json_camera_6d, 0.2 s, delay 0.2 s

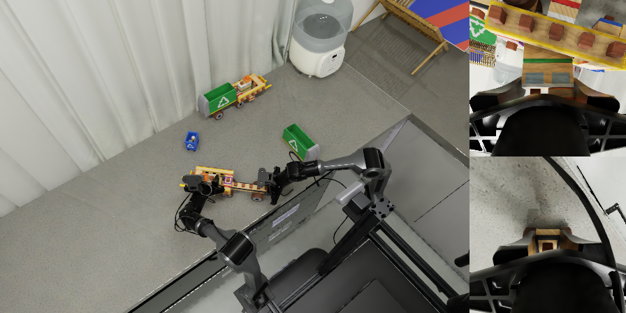R 139 137 1378, -38 44 82, -15 84 -52, 31. L -103 86 1316, 29 -60 75, -94 -1 35, 63. Camera 1302, 0 -52 -85
{"right": {"position": [0.139, 0.137, 1.378], "rotation": [0.914, 0.318, 0.252, -0.150, 0.841, -0.520], "gripper": 0.031}, "left": {"position": [-0.103, 0.086, 1.316], "rotation": [0.207, 0.802, 0.561, -0.935, -0.006, 0.354], "gripper": 0.063}}

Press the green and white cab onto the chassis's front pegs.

{"right": {"position": [0.139, 0.137, 1.378], "rotation": [0.914, 0.318, 0.252, -0.149, 0.841, -0.520], "gripper": 0.000}, "left": {"position": [-0.103, 0.089, 1.319], "rotation": [0.197, 0.806, 0.558, -0.938, -0.010, 0.346], "gripper": 0.022}}
